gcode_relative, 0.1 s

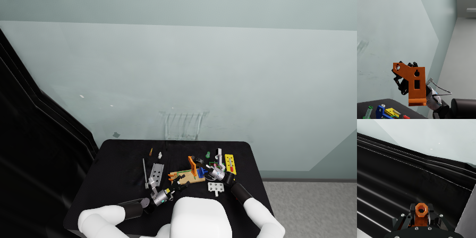R 510 -17 262, 31 88 36, 35 25 -90, 20. L 405 24 188, 55 -79 26, -82 -46 33, 53. Camera -79 65 1197, 70 2 -71, 5 -100 3

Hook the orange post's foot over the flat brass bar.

T1 G91 G1 X0.0 Y0.0 Z0.0 A0.0 B0.0 C0.0 S0.0
T2 G91 G1 X-4.1 Y3.9 Z-6.0 A0.1 B2.5 C0.0 S54.3
